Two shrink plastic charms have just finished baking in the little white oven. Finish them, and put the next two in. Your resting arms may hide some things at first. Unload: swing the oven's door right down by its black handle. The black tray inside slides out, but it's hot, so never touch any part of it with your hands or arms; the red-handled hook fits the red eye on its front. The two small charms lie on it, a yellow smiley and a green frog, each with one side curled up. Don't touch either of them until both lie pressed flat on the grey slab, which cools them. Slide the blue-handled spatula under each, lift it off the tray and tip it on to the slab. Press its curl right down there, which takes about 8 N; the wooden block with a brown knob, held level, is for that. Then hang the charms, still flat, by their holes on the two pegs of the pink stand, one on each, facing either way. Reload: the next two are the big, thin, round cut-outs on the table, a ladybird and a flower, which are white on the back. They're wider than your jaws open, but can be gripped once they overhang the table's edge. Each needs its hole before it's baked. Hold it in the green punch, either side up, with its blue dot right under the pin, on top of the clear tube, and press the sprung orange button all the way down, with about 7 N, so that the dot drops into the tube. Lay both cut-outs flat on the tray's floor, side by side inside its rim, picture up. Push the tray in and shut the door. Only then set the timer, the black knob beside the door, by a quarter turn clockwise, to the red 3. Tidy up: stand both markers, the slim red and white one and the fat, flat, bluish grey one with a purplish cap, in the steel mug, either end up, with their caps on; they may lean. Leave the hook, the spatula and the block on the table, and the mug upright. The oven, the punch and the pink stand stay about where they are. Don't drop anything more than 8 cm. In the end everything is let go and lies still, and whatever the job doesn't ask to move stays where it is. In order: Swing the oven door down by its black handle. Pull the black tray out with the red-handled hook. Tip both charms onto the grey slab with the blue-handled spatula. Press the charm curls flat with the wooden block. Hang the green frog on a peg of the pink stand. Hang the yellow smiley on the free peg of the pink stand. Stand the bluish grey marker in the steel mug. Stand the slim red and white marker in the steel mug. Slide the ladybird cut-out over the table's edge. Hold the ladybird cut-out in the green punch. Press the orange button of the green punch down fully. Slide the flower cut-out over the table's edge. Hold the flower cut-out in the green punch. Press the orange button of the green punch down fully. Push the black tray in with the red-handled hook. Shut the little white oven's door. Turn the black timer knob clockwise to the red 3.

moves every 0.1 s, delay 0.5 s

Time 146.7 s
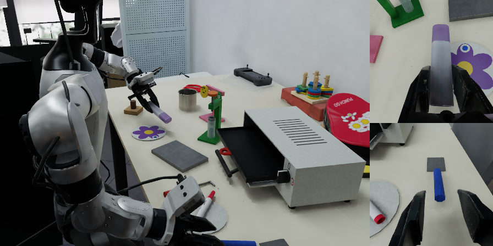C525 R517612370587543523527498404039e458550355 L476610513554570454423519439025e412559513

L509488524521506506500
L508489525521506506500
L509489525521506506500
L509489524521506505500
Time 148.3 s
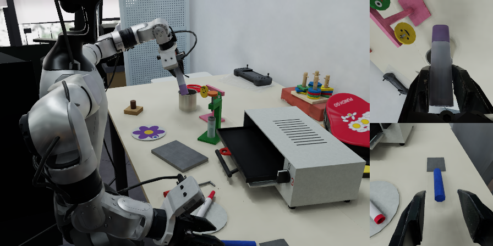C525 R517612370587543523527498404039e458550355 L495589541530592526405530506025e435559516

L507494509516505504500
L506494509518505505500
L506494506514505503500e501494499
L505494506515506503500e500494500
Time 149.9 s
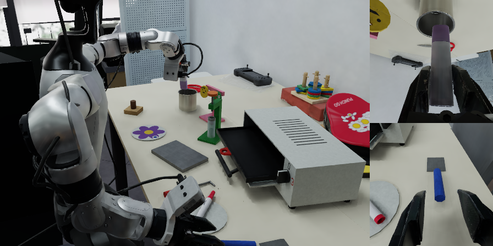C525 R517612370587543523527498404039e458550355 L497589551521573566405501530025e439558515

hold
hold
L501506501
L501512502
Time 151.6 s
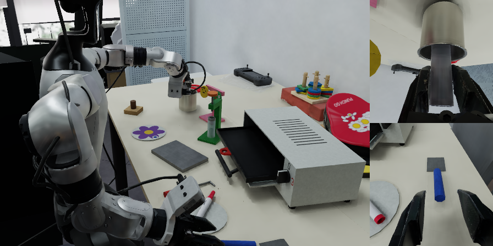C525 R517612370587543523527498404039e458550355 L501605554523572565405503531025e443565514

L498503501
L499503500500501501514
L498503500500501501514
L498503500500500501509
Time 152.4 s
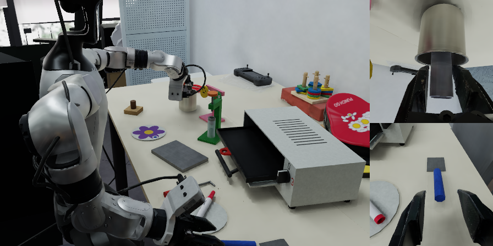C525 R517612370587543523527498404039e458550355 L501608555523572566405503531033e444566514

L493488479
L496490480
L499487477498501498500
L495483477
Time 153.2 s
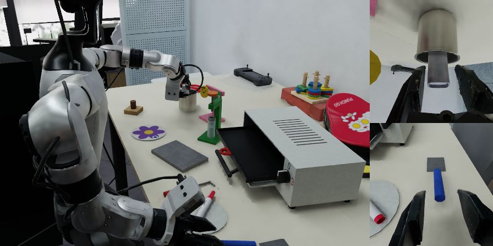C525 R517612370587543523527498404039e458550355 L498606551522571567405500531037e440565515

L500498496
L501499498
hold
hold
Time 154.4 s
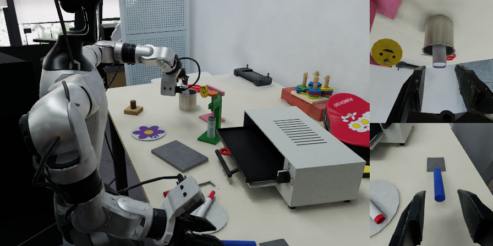C525 R517612370587543523527498404039e458550355 L496598541523571566405502531038e436562516

L494505468476494501500
L494504466476493500500
L494504464477493500500e499491500
L494504465478493501500e499490500
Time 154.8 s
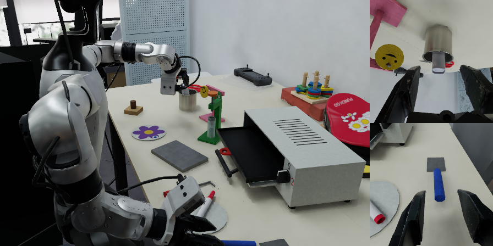C525 R517612370587543523527498404039e458550355 L495599537521579557404505528051e436562516

L492506466478493503500
L491508466478493503500
L492504467479492502500
L493501467479492501500
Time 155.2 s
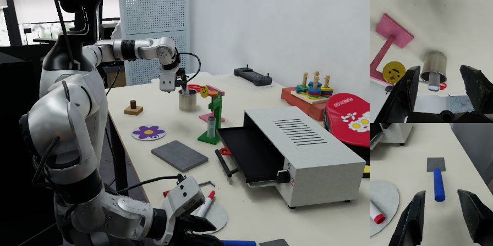C525 R517612370587543523527498404039e458550355 L492601527516592535402510517051e436562516

L494500468479491501500e497493500
L494500468480491502500e497492500
L493502468480491502500
L493505467479492503500
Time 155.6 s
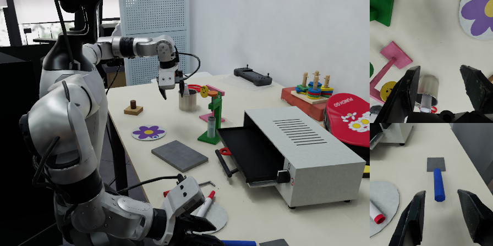C525 R517612370587543523527498404039e458550355 L490602516511599511401511505051e436559516

L494501466479491502500
L496499464478490501500
L496498462478490501500
L497498463478489500500
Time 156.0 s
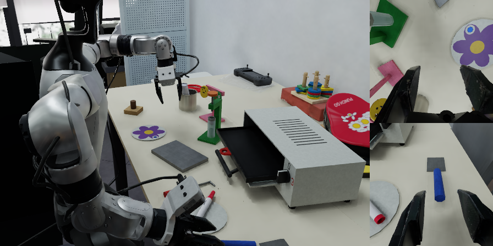C525 R517612370587543523527498404039e458550355 L488601506511599491401510493051e435558516

L498497462478490500500
L498497462479490500500
L499496460480491500500
L499497458480491500500
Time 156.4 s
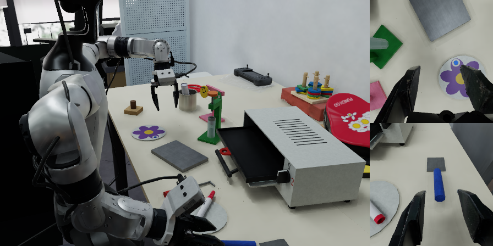C525 R517612370587543523527498404039e458550355 L486602495510594468402504480051e433559516

L501497456481492499500
L502497456482493499500
L503497460485495499500
L504499461489497499500
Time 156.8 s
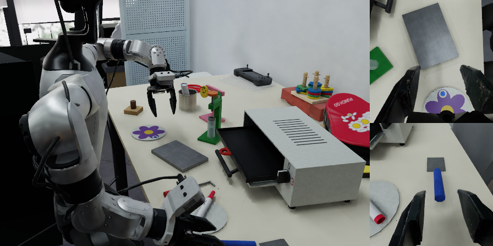C525 R517612370587543523527498404039e458550355 L485602481516581444406495465051e431561516

L506500460491498498500e518515496
L505502461493499498500
L506505462496501499500
L509506461499503499500
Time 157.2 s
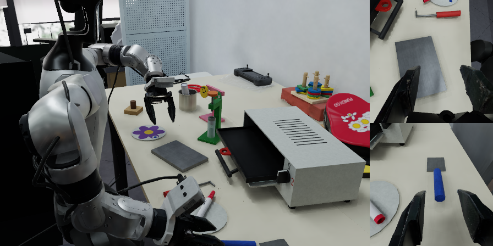C525 R517612370587543523527498404039e458550355 L485601468523569431410488459051e431565516

L511507462500503498500
L506508477
L508509478503503499500
L514509473505505497500
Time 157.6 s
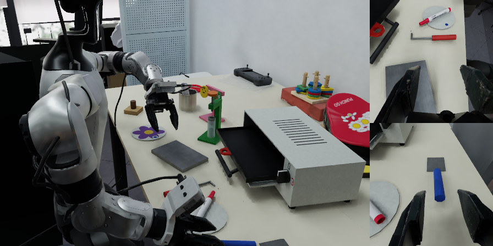C525 R517612370587543523527498404039e458550355 L488601452528558423410487457051e438571514

L515510468506507497500
L518515473507505497500
L520516472507505497500
L522516470507506497500
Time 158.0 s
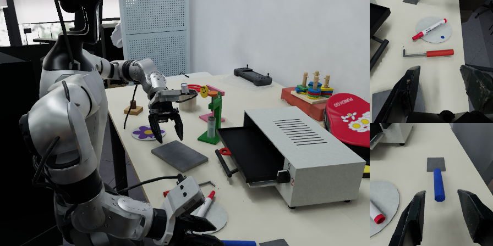C525 R517612370587543523527498404039e458550355 L492602440527556422409488460051e449576509

L516511480505504497500
L516512480504503497500
L516512478503504497500
L517512475503504497500
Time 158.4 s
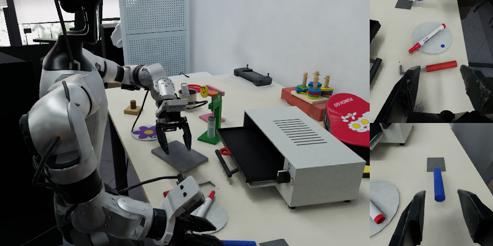C525 R517612370587543523527498404039e458550355 L497604429522559423406493468051e460578501

L515511482503503497500
L512509484501502498500
L509506486
L508505488
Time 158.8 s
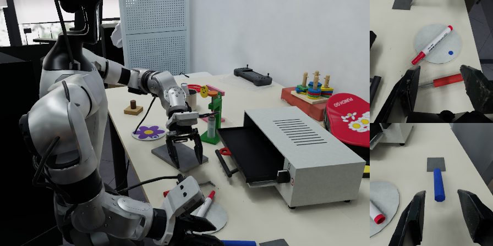C525 R517612370587543523527498404039e458550355 L503609420520563425404497472051e467578492

L505503489
L504503490500502498500
L504502491500502498500
L504502491500502498500
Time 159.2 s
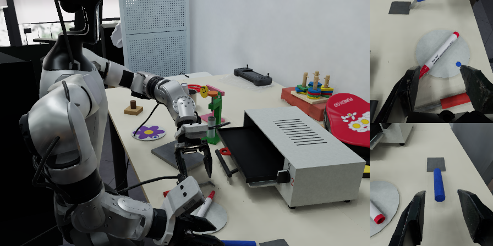C525 R517612370587543523527498404039e458550355 L508612414519564426403498474051e470578484

L503502491500502498500
L502501492500502498500
L500499494501502497500
L499498495501502498500
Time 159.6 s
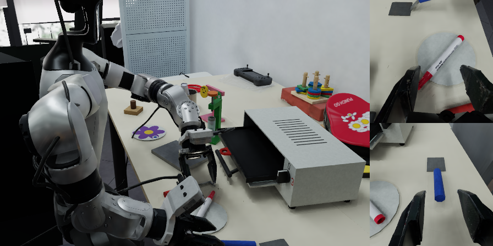C525 R517612370587543523527498404039e458550355 L510614411519564425404498474051e471578480

L498498496501503498500
L498499496501503498500
L498499496501502498500
L498498496
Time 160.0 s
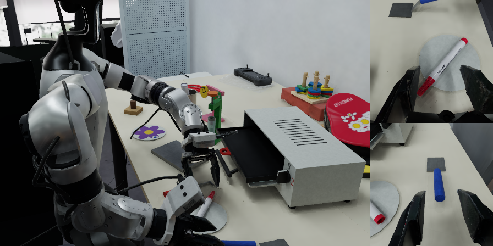C525 R517612370587543523527498404039e458550355 L512616409519563425404497473051e472579478

L497498496
L498499498
hold
hold
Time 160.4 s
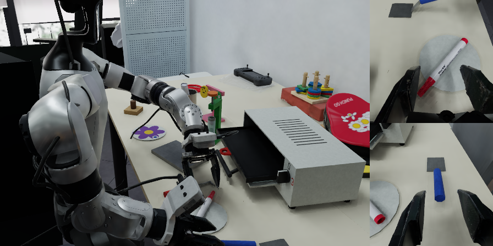C525 R517612370587543523527498404039e458550355 L512616409519563425403498474051e472578477

hold
hold
L501509497
L502516494
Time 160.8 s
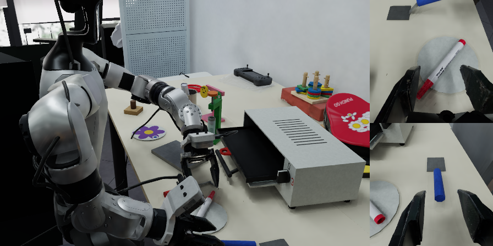C525 R517612370587543523527498404039e458550355 L511615408519563425403499475051e472578477

L503519493
L503515497
L501509499
L500505500
L499507499
L499510498
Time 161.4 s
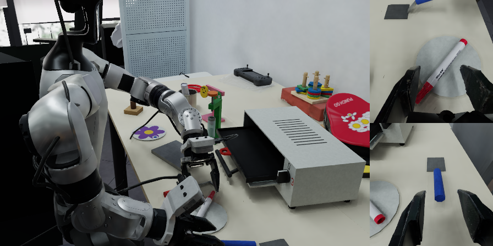C525 R517612370587543523527498404039e458550355 L511617407519563425403500476051e472579476

L499511498
L499510499
L499510499
L498510498
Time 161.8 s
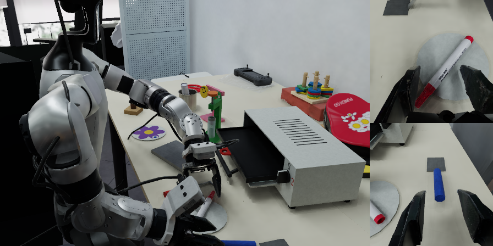C525 R517612370587543523527498404039e458550355 L512621406520564425403501475051e471580474

L498509498
L498506499
L498504500
L498503500
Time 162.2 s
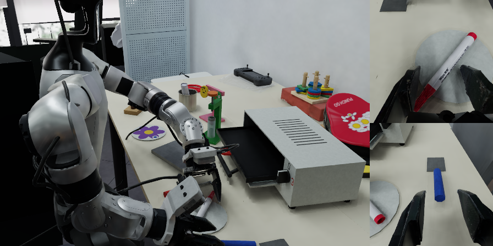C525 R517612370587543523527498404039e458550355 L513623406520564425403501475051e471582472

L498503499
L498503500499501501494
L497502499499501501494
L498501499499501500489
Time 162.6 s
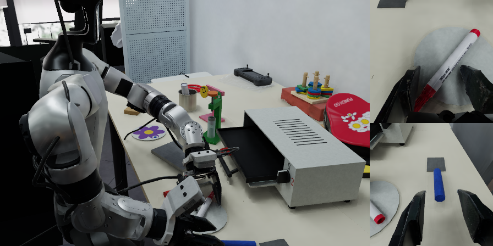C525 R517612370587543523527498404039e458550355 L513625405520564425403501475051e471582471

L499501500500500500489
L500501500500500500489
L500501500500500500489
L500501501500500500489
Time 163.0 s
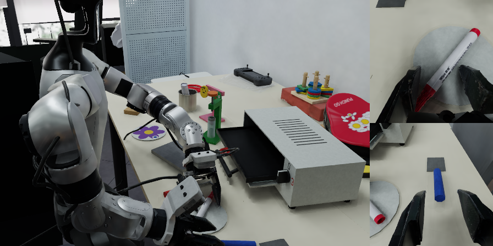C525 R517612370587543523527498404039e458550355 L513626405519563425403500475047e471583471

L500500500500500500489
L500500501500500500489
L500500501500500500489
L500500500500500500490
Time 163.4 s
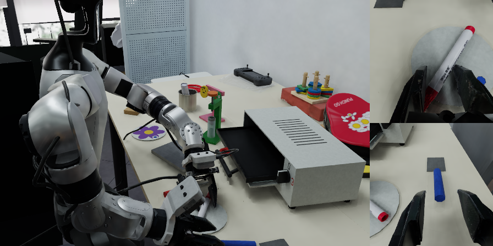C525 R517612370587543523527498404039e458550355 L512626405519563425403500476034e470583471

L500500500500500500492
L500500500500500500495
L500500500500500500495
L500500500500500500504
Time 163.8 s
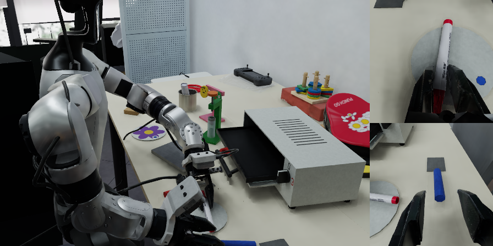C525 R517612370587543523527498404039e458550355 L512626405519563424403500476017e470583471

hold
hold
hold
R489501504506503502540 L500487506503499496500
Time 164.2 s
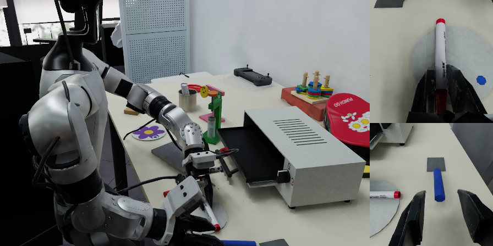C525 R517612370587543523527498404039e458550355 L512626405519563424403500476013e470583471

R477502507513507503540 L500474512506497491500
R475501509515508503529 L498465517508496489500
R480501509514507503510 L494463518508496490500
R483501508512505504500 L494464521508496491500
R488501505509504503500 L496475514505497494500
R488501504509504503500 L496476516506497495500
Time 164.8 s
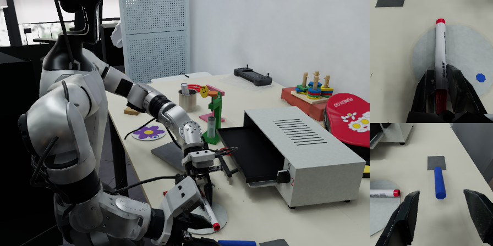C525 R514612370587544523524502403063e457550354 L513625407522565427403504475013e471582473

R487501505510505503500 L498474523508496494500
R484501506512507504500 L497469529510495492500
R484501506513507504500 L496471530511495493500
R484502506513507504500 L496471531512496494500
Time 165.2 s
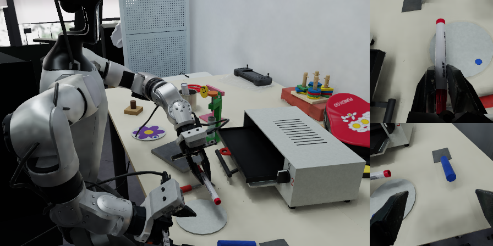C525 R508612373587543523517517403082e453551354 L512615414533569435406518472013e471577481

R485502506513507505500 L497473532512495494500
R485502507513508505500 L497475533512495495500
R485502507513508505500 L496476535512496496500
R487502506511507504500 L497478531511496496500
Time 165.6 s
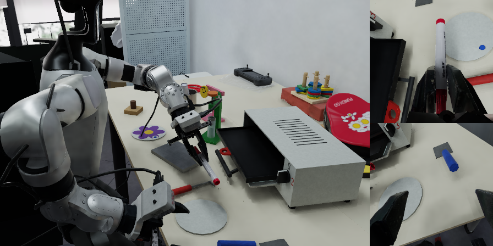C525 R503612374587543522509530405082e449551353 L511606424542573446410530470013e472572486

R487503507512507504500 L497480530511497497500
R486504508514507505500 L496480532512497497500e490465514
R487504508513507505500 L498480533512497497500e487462516
R489503507512507504500e481502503 L494486531512499500500
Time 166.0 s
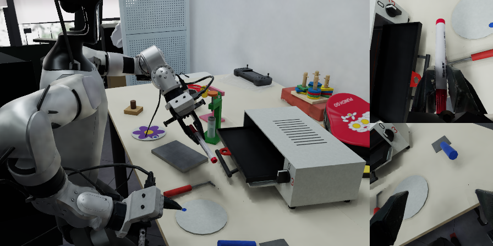C525 R499613375588544520498544410082e446552353 L509597435550577461413541471013e471565490

R489503507511507503500e479503504 L494487532512499500500
R491502508511506503500 L497483537513498498500
R494501508508503502500 L500487525509499498500
R493501508510504502500 L500488526509500499500e478474507
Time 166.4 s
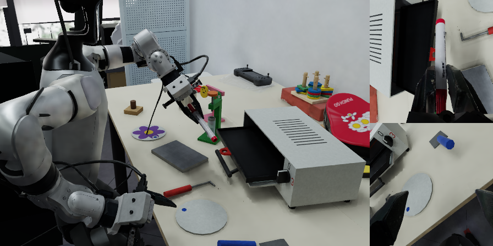C525 R495613377588544518489556418082e441553354 L509589448556579475417551475013e469555494

R492502508512506502500 L499487531511500499500e473473508
R491502509513507502500e479506507 L499485538513499499500
R492503511514508502500e476508509 L498490536513501500500
R493503512514508501500 L499488539514501500500
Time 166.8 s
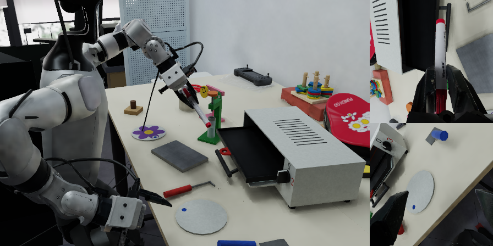C525 R492614378588545516480565427082e436554355 L506584459556582489418554483013e462544499

R494502513513506501500 L500488537513501500500
R493502512513507501500 L500489538513502500500
R494502512513507500500e482509511 L500489540514503501500
R495502511512506499500e480510512 L500489537513503500500
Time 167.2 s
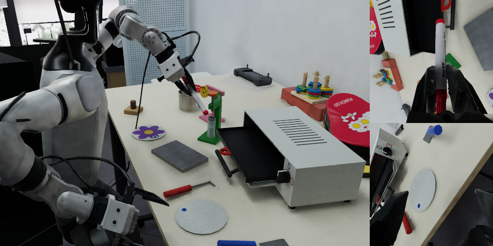C525 R490615380589544514473574438082e432556356 L505579470557582500418557492013e453535502

R497502512512506499500 L500490538513504501500
R498503512513506499500 L500490541513504501500
R497503512513506499500 L501490539512504501500
R496504512513506499500e484511516 L500491539512505501500
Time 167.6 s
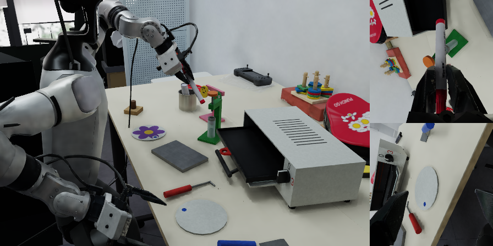C525 R488617382590543511467581452082e425560359 L504576483557582511418557503013e444532505

R497504513513506499500e482512519 L500490541513505501500
R498504515513506499500 L499490545514506502500
R500502512508502499500 L500492530510504501500
R499502512509503500500 L500494531509504501500
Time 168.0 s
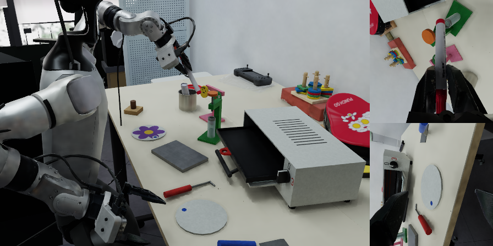C525 R488618385592539509466588468082e420564363 L502573496556580520417554515013e435534508

R498503515511504500500e488509518 L499494536510505502500
R498503517512506500500e486511523 L499493543511506502500
R499501513507502500500 L498496543511508503500
R500499508 L498498544510508503500
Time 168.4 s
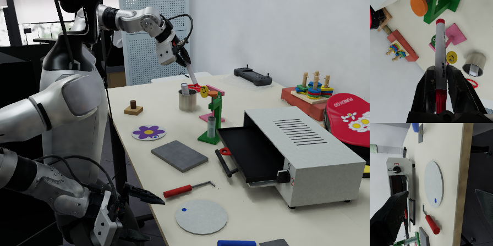C525 R487620388593537506465592483082e415569369 L502571509556579527417549528013e429537510

R499498506 L497498540509507502500
R499498504e493499510 L497500540509508503500
R499498504e492499512 L497502541510509503500
R499498503 L497503541509509503500e511503502
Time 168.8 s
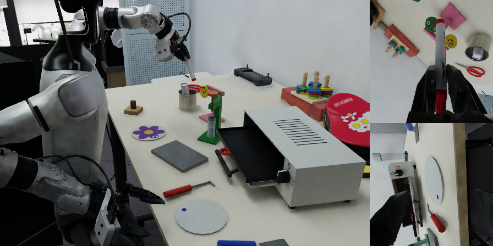C525 R487621392593536504464593497082e412572374 L501570521556577531419543540013e427539511

R500498502 L497505540509509504500e515503502
L498503540509511503500
Re494500511 L499501539510511502500
Re493501513 L495508538509509504500
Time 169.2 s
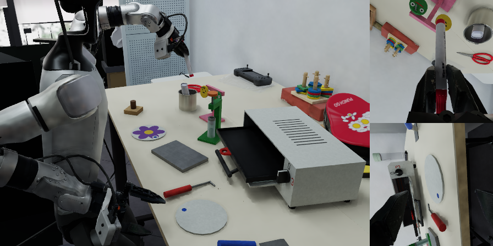C525 R487621393593536504464593498082e411573375 L500570534557575534423535553013e428539512

L493511534508507504500
L492511529507505504500
L493508524506503503500
L495507518506501503500
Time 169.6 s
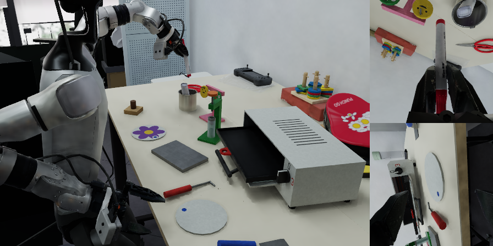C525 R487621393593536505464593498082e410572377 L500574547558574534430524567013e433540512

Re495501510 L496506515506500502500
Re495501511 L496506512505500502500
L497506510504500502500
L497505509504500501500
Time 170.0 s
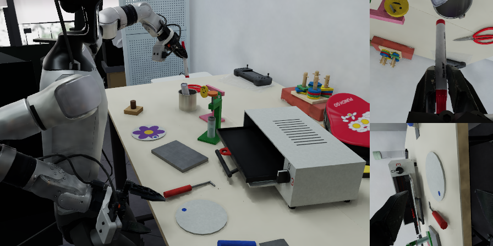C525 R487621393593535506465594498082e408572380 L499578556557575534437514576013e440541511

L497504510504500501500
L498504509504500501500
Re497501510 L496503510503499502500
Re497501509 L497499508
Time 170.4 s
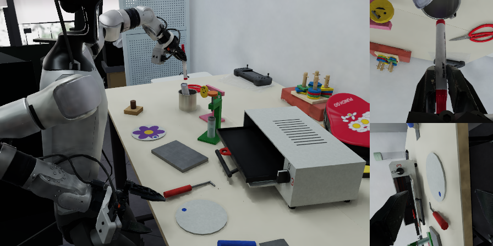C525 R487620393593535505465594498082e407573382 L499582560556575536439507579013e443543511

L496497507
L496497506
L496497506
L496497506
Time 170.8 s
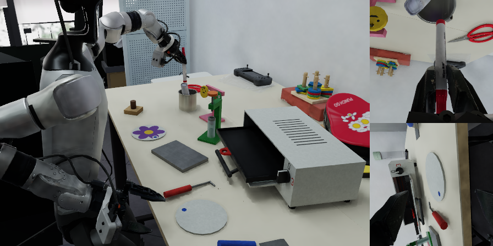C525 R487621393593535505465594498082e407573382 L499584561555575537441503580013e443544511

L497498504
L499498502
L499499502
hold
